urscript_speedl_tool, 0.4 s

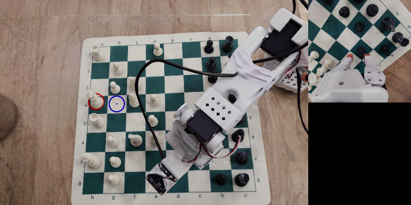R 24 511 96, -1 100 2, 66 2 -75, 21. Camera 558, -9 93 35, 100 10 0

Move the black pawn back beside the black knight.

speedl(in_tool([-0.014, 0.015, 0.019, 0.00, -0.03, 0.02]), a=5)
rq_move(234)
